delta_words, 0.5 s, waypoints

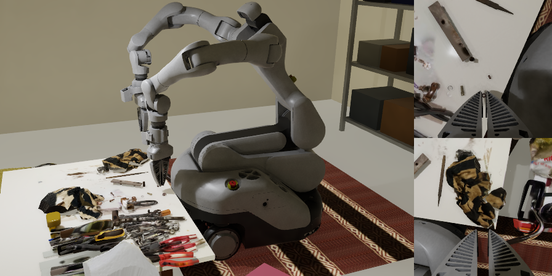R -297 701 2037, 0 100 0, -49 0 87, 21. L -188 805 1683, 0 100 0, 74 0 67, 7. Base. Camera 844, 0 34 94, 100 0 0

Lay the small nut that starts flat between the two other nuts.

R right 0 tipaway 0 open 1 L down 14 tipaway 0 close 7 B500500500
